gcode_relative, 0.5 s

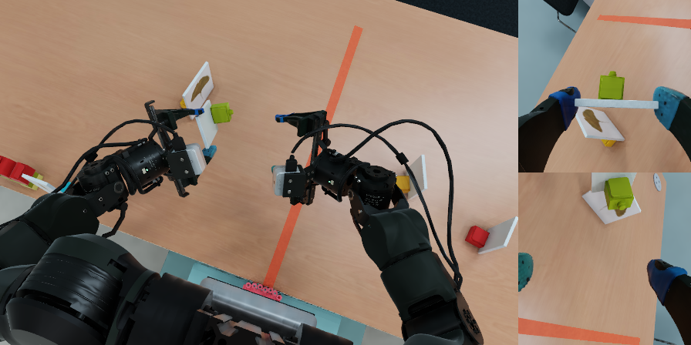R 317 56 154, 28 85 -46, 66 18 73, 91. L 286 181 185, 80 -46 -39, -60 -49 -64, 59. Camera 48 -2 915, 26 9 -96, 34 -94 0

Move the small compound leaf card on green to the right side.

T1 G91 G1 X9.1 Y24.1 Z-6.2 A-1.0 B-0.7 C1.4 S92.0
T2 G91 G1 X6.5 Y-38.6 Z-3.9 A4.4 B-3.3 C-9.0 S52.3
